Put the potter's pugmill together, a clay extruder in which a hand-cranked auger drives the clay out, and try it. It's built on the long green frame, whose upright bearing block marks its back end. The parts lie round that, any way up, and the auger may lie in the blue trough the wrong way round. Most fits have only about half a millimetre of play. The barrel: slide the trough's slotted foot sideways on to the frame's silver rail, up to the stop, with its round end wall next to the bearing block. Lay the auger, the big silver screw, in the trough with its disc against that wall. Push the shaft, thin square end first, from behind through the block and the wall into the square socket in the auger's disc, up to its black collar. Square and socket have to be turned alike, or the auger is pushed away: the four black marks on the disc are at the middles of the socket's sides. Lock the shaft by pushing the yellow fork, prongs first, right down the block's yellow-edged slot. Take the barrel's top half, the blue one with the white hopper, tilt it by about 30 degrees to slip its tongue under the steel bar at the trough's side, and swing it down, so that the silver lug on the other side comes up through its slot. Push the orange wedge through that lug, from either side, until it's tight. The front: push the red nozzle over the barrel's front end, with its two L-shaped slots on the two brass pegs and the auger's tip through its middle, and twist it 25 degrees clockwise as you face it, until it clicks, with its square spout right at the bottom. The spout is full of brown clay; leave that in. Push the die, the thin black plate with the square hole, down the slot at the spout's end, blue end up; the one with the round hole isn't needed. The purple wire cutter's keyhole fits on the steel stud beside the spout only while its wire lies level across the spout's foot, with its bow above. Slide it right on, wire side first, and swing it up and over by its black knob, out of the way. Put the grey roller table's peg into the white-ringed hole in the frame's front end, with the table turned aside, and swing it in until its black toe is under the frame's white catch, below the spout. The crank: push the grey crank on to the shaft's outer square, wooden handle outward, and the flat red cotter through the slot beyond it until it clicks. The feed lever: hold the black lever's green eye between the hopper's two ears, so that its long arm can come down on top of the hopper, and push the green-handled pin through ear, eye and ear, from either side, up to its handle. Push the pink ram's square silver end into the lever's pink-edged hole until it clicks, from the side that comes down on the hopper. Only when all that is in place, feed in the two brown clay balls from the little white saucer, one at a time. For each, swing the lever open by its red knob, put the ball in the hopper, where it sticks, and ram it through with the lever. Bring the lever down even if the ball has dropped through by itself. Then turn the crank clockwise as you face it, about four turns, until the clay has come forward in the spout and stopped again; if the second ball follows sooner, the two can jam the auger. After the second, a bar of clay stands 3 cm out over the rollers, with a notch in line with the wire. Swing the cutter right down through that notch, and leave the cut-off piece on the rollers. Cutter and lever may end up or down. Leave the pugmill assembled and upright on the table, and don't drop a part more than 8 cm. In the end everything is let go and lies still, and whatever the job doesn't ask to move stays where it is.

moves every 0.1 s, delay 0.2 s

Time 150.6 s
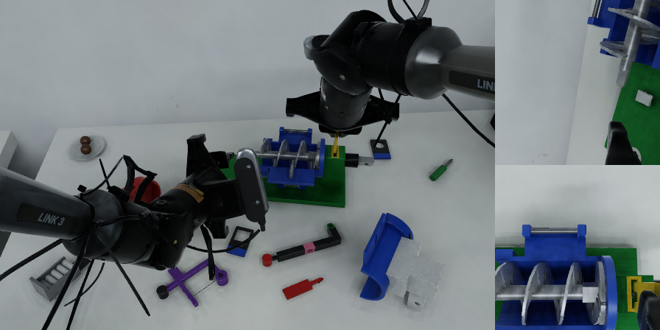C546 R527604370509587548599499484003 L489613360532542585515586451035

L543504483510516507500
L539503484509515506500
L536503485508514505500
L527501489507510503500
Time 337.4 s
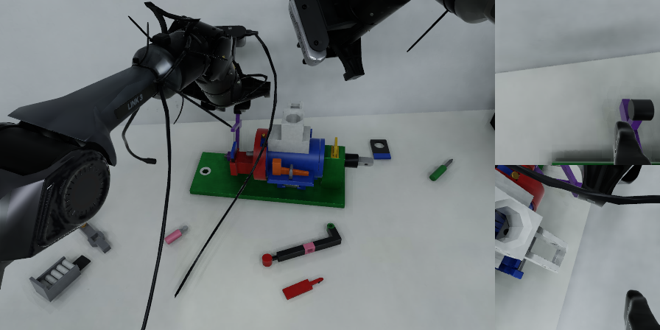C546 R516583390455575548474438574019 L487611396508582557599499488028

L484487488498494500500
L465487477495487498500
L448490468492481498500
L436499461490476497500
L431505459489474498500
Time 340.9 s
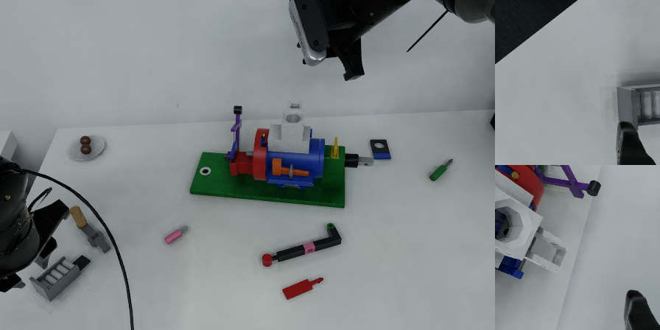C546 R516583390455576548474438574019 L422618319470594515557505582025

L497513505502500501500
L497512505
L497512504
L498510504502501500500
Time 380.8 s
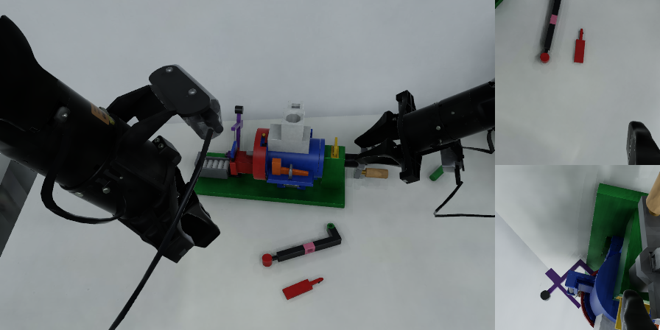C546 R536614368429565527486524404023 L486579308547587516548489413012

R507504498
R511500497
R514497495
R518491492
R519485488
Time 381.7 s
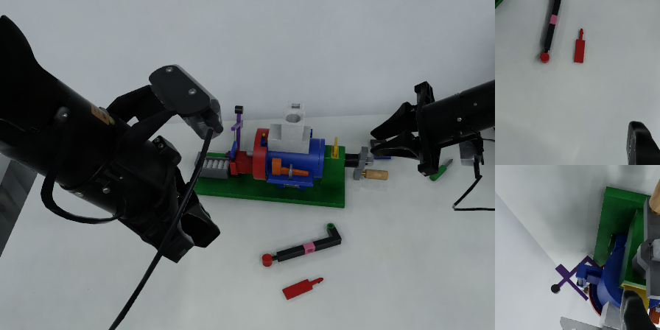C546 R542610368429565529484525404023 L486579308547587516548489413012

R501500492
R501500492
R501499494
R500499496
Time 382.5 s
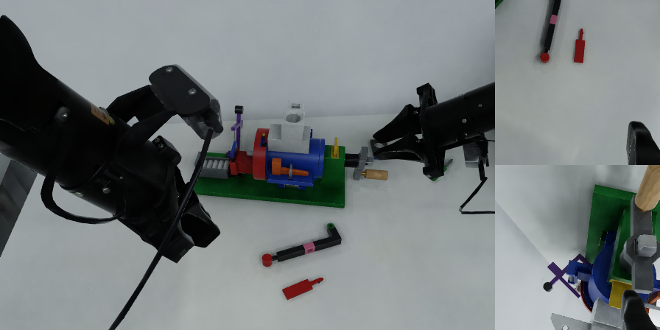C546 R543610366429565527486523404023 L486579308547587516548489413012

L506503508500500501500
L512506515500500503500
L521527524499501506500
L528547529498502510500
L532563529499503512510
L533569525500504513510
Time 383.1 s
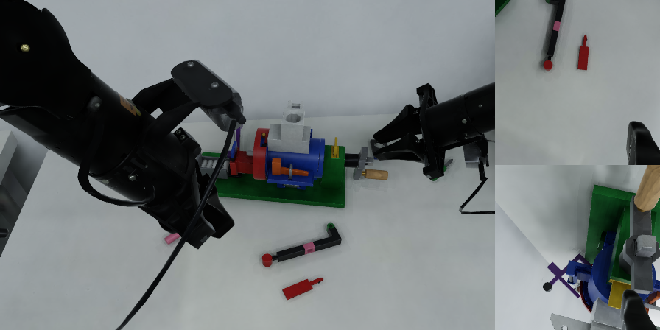C546 R543610366429565526486523404023 L491582312545588514548490413012

L533570519502505513513
L534570516502506512508
L530563511503506510508
L526558508503506508505
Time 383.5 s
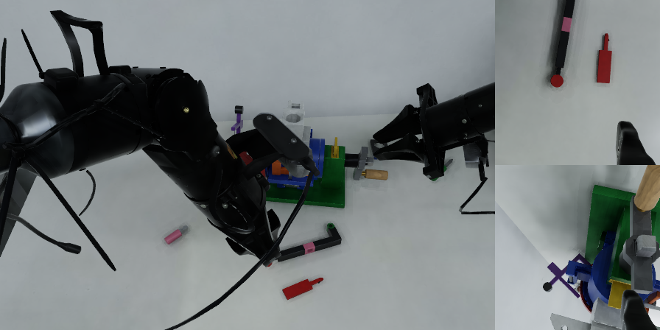C546 R543610366429565526486523404023 L501604319532594510545494411027

L519543506503505505500
L513531505502503503500
L507517504502502502500
L504509503
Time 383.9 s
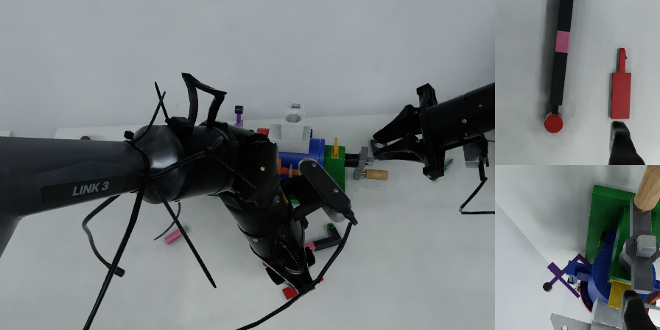C546 R543610366429565526486523404023 L508622320525596509540498408033

L502505501
L502504501
L502504501
L501504501
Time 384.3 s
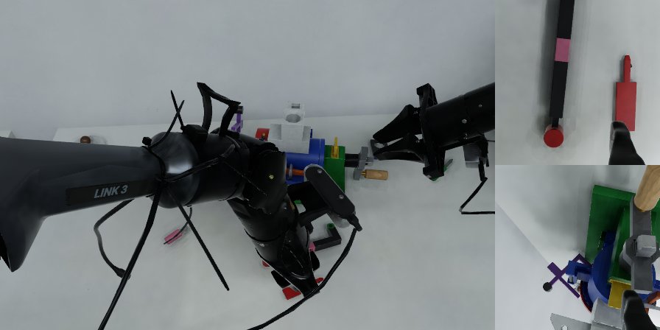C546 R543610366429565526486523404023 L509624321525597509539499408033

L501503501
hold
hold
hold
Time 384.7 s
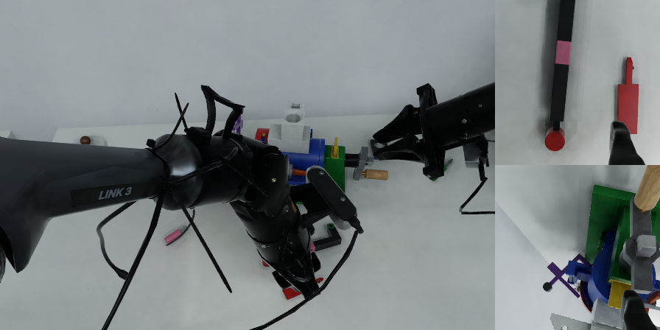C546 R543610366429565526486523404023 L510625321524597510539500408033

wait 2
L502509501
L504517502
L504517501
L504517501
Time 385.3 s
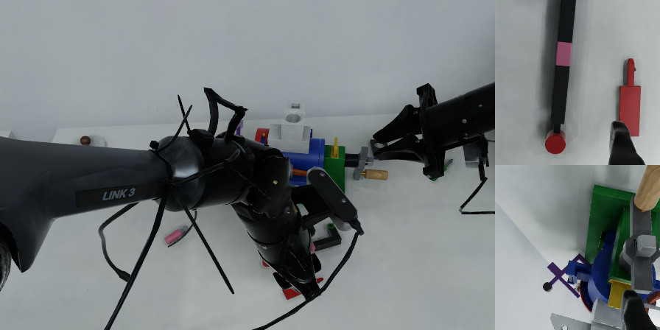C546 R543610366429565526486523404023 L510626322524597510539500408033

L503515500
L503515499
L503513498
L502509498
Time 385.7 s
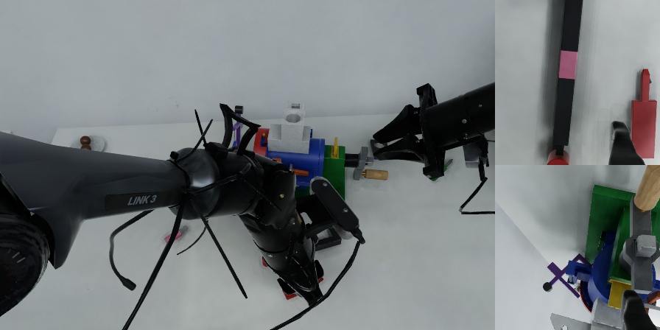C546 R543610366429565526486523404023 L511631323523597511539501408033

L501508498
L501509498
L501507498
L501507498
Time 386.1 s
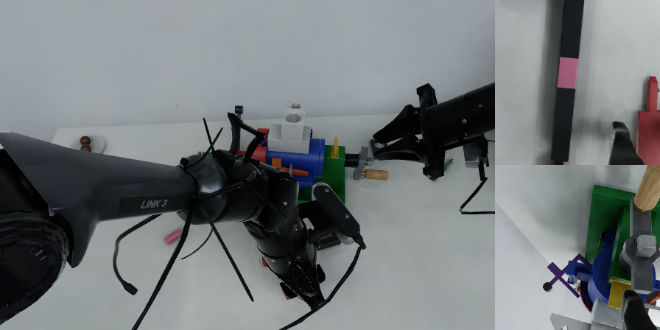C546 R543610366429565526486523404023 L512634323523597511538501408033

L502508497
L501506497
L501504497
L500504496
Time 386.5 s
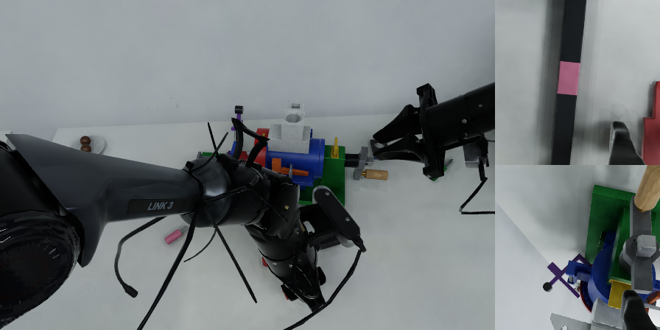C546 R543610366429565526486523404023 L512636323524597511539502408033

L499504496
L499504496
L499504496
L499504497
L498504497
L498504497
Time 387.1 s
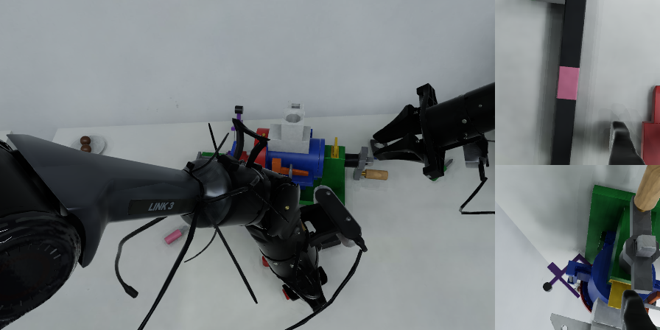C546 R543610366429565526486523404023 L513636323524596512538501408033

L498504497
L498504497
L498503498
L498503498
L498503497
L498503498
L498503498
L498503498
L498503498
L498502498
L498502498
L498502498
L499502499
L499502499
L499502499
L499502499
L499502499
L499502499
L499502499500500500467
L499502499500500500467
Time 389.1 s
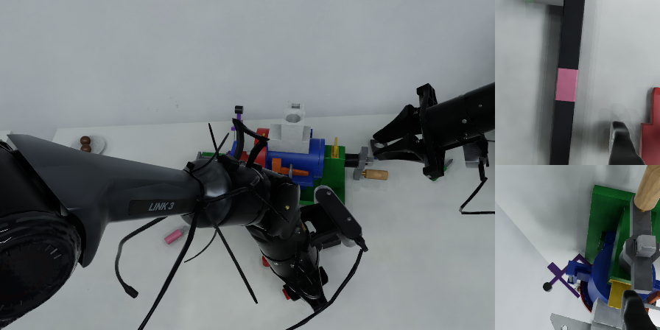C546 R543610366429565526486523404023 L513636323525596511539501408033

L498502498499500501481
L498502498499500501486
L498502498499500501486
L498502498499500501486
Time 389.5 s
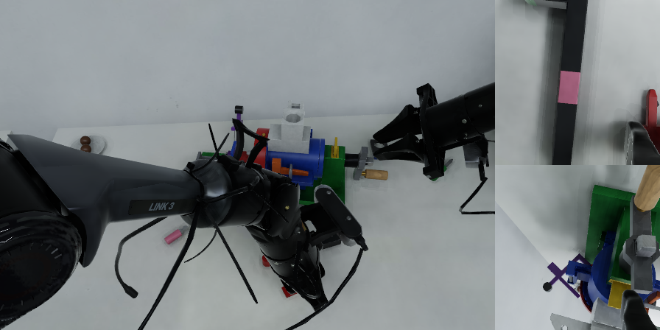C546 R543610366429565526486523404023 L513636324525596512539501408015

L498502498
L498502498
L498502498
L498502498
L499502498
L499502498
L499502498
L498502498
L499501498
L499501498
L498502498
L498502498
L499501498
L498490497497497498490
L497480496495495496490
R504497490502499496500 L498473494489486489490
R507493480505497492500 L500467497484478482490
R504491461512494483500 L506463508484471476490
R498492448519492475500 L511461517486468473490
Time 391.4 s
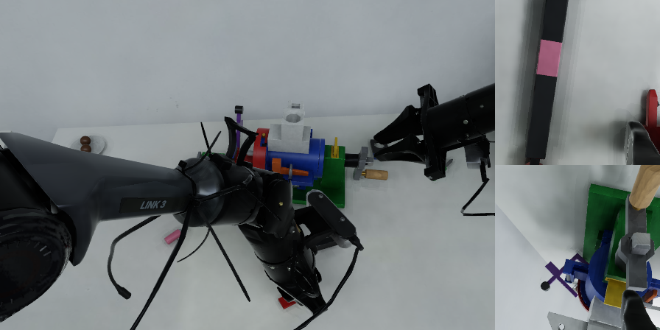C546 R543609363429566526486524404023 L511635319527596503547489412015

R487493441526490472500 L512457526489467472490
R480494441530488473500 L511454532491467472490
R474492445534487476500 L509447540493467472490
R471490448536486479500 L506442544494467471490
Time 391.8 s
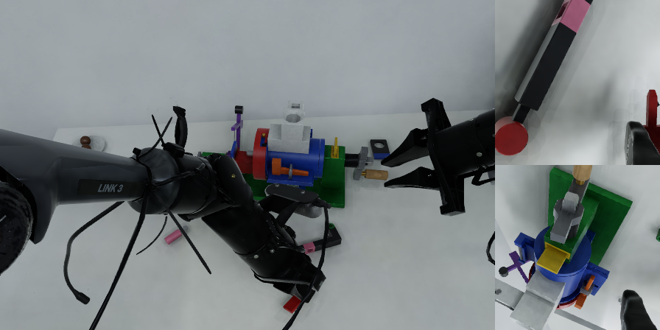C546 R541605345443575534504543410023 L512630319549587495568458440015

R467488452536485482500 L502440545497470473490
R465487454536484485500 L499441543499473475490
R463490463535483485500 L497448536502479480490
R463492471534483483500 L497455530504485485490
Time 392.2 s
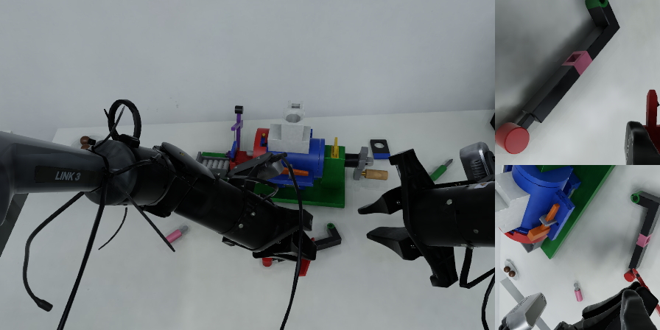C546 R529603325452571552532569436023 L514620328570571506570434473015

R474499489533486478500 L498464521506491491490
R485506503532490473500 L499471516507496495490
R494509514530493473500 L499474513507498497490
R496507519528494476500 L499476512507499497490
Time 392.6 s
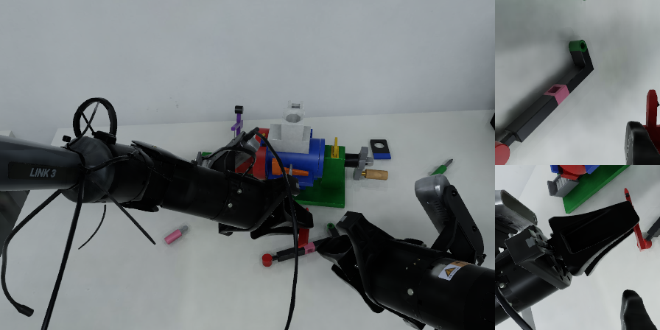C546 R517601314451558565557578473023 L513614334576563515564425486015

R498503518522495482500 L499476512507499497490
R497500514517495487500 L499476512507499497490
R498499508511496492500 L500479510507499498490
R499500505507498495500 L501485508505499498490
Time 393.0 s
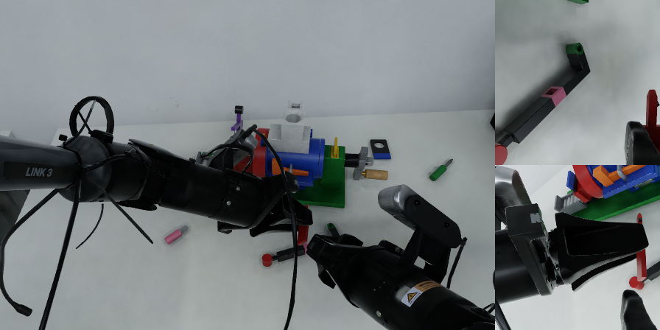C546 R516603319459550576575567496023 L513612334577562517564424486015

R499501503504499497500 L501491506503499499490
R500501503503500497500 L500496504
R499500502503499498500 L500499502
R500500502503499498500
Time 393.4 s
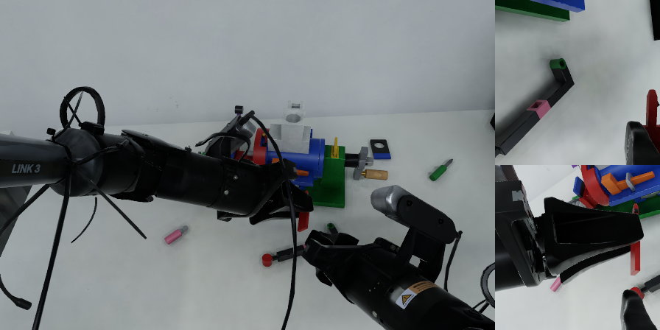C546 R515603320459548578577564501023 L513608336578559520562424482015

hold
hold
hold
hold
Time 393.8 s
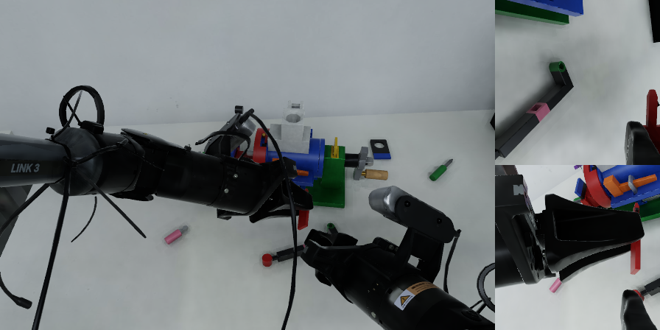C546 R515603321459547579578563503023 L513608337578559520563424482015

hold
R494504506498506500500
R489507510497511501500
R489505510497511502500
R493503512499508502500
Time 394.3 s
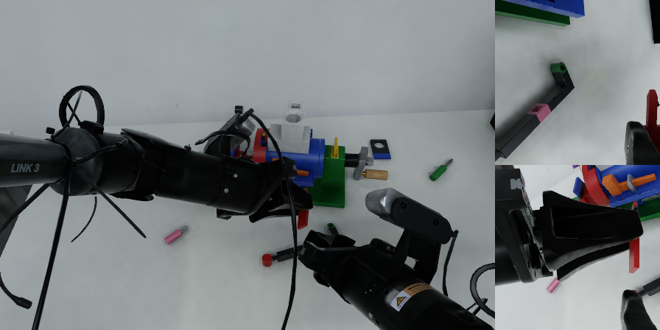C546 R514604321462548579579562501023 L513608337578559521563424483015

R494503513500504502500
R494503513500502502500
R494501512500502503500
R494499510500502503500
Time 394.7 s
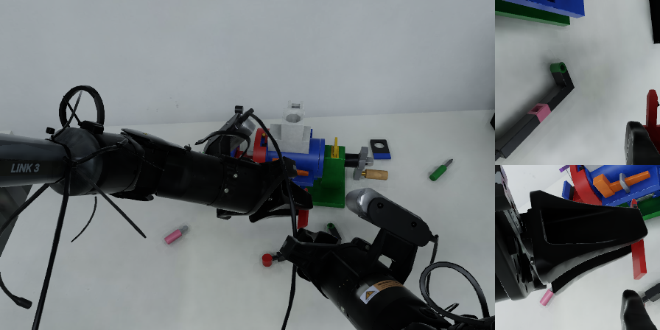C546 R512607324467549581579561494023 L513608337578559521563424483015

R494499510
R495500510
R494500511
R495499509
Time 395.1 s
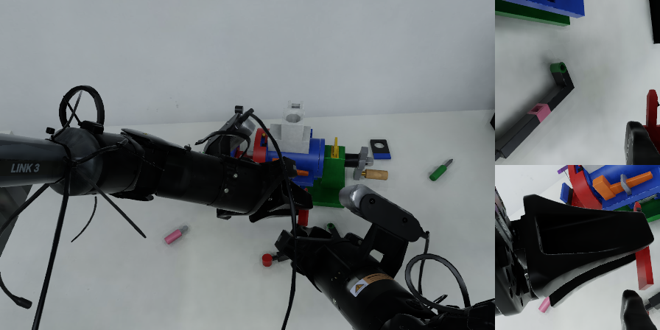C546 R511609327468549581578562494023 L513608337578559521563424483015

R496498506
R497497504
R497497503
R497497503
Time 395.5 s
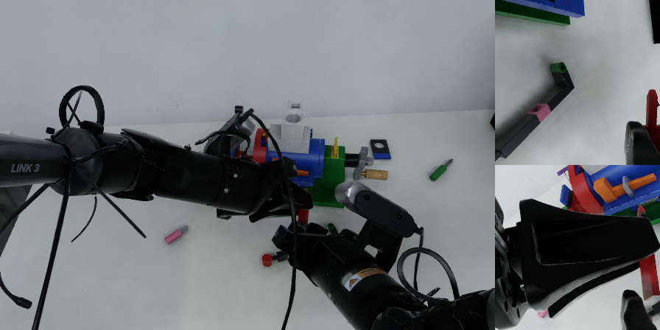C546 R511609328468549581578562494023 L513608337578559521563424483015

R497497503
R498498502
hold
hold
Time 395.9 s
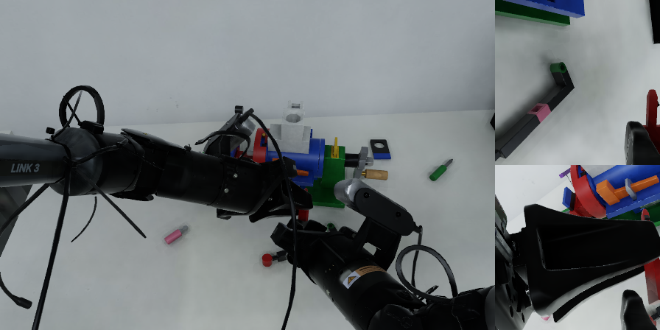C546 R510609329468548582577563493023 L513608337578559521563424483015

R499500500499499500477
R499500499499499500477
R499500499500499500490
hold
